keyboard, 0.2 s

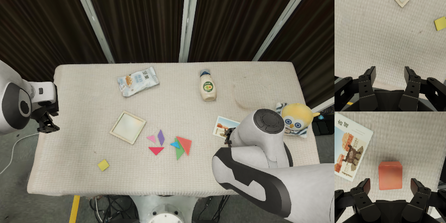R 229 768 173, 0 100 0, 12 0 -99, 72. L -415 682 271, 0 100 0, 28 0 -96, 51. Camera 850, -1 91 41, 100 1 0

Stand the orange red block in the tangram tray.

R> a1 f6 s1
